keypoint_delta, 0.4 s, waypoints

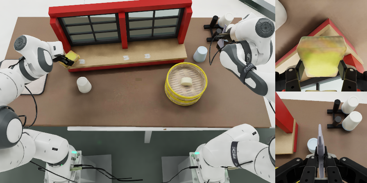R 425 859 706, -4 81 58, 100 1 7, 11. L -400 1010 668, 26 90 35, -80 0 60, 63. Camera 1135, -1 91 42, 100 1 0

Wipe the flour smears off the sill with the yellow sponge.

R500500500510500501490500499 L498535502531501473467501522
